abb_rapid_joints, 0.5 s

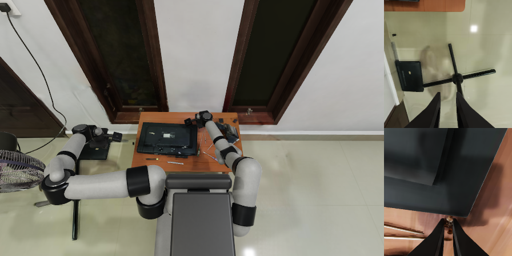R joints -27 -7 -19 -57 -78 8 -77, 585 -41 12, 10 2 -99, 97 23 10, 9. L joints -66 94 -73 -100 0 -5 -65, 322 463 224, 1 1 -100, -100 -1 -1, 17. Camera -192 20 1191, 54 0 -84, 1 -100 1
T_ROB_R: MoveAbsJ [-27.4,-7.1,-19.2,-56.7,-77.7,7.7,-76.5], vmax, fine, tool0;
T_ROB_R: g_MoveTo 9.2;
T_ROB_L: MoveAbsJ [-66.5,94.5,-73.2,-100.0,0.1,-5.0,-64.6], vmax, fine, tool0;
T_ROB_L: g_MoveTo 17.3;

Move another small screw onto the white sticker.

T_ROB_R: MoveAbsJ [-28.8,-5.5,-23.7,-68.1,-75.7,13.6,-87.1], vmax, fine, tool0;
T_ROB_R: g_MoveTo 5.3;
T_ROB_L: g_MoveTo 17.6;
